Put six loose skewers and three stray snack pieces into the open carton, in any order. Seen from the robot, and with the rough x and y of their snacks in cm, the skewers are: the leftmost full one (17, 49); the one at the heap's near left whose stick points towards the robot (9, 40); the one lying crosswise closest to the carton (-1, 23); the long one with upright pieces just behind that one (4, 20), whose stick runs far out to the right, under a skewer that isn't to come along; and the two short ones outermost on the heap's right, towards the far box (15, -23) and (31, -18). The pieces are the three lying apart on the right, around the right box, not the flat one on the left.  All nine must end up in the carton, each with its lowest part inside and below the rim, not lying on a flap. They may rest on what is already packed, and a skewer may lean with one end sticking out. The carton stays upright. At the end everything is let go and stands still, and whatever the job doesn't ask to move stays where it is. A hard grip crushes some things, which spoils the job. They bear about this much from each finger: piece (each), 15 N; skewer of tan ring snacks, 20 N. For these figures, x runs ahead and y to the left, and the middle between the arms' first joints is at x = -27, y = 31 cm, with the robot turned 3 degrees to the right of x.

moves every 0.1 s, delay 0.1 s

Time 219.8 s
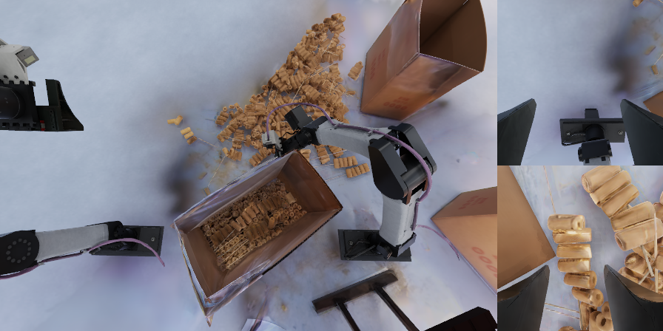C573 R521695312438575477491522597056 L383609309502589545600500496087

R499516497500496496500
R499514498500497497500
R499513498500497497500
R499513497500497497500
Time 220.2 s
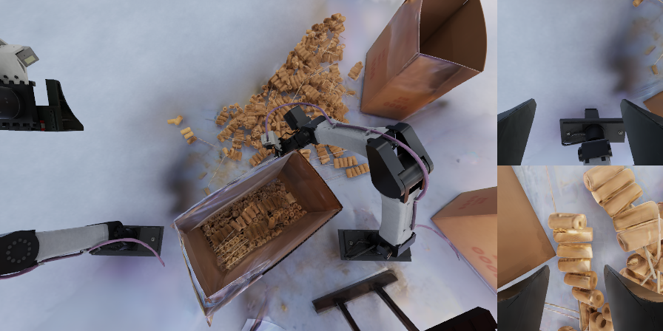C573 R521696312439576476489522597056 L383609309502589545600500496087

R499511498500498497500
R500507499
R500503501
hold
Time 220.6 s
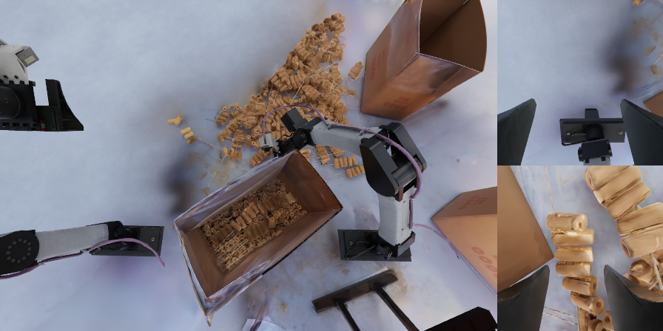C573 R520699311442577475488523597056 L383609309502589545600500496087

hold
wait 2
R498501498500499500500
R495502496
R493503495500498500500
